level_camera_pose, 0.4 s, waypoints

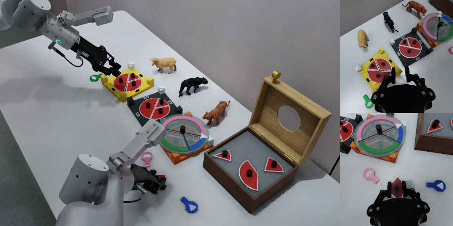R -35 693 483, 46 71 54, 76 0 -65, 24. L -154 596 780, 72 69 3, 5 0 -100, 22. Camera 717, 0 70 71, 100 0 0
R491673371546571554576500435024 L461649445572569503505500400022

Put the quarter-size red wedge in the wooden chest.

R491673371546571554576501435000 L462649445572569504505500400023
